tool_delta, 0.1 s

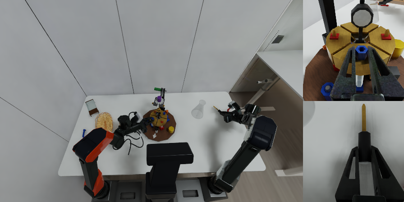R 481 788 500, -37 60 71, 89 1 45, 15. L -13 704 407, 87 13 48, 48 0 -88, 16. Camera 831, -2 79 62, 100 2 0

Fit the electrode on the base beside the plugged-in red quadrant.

R502501498499500499485 L500502501499500500484
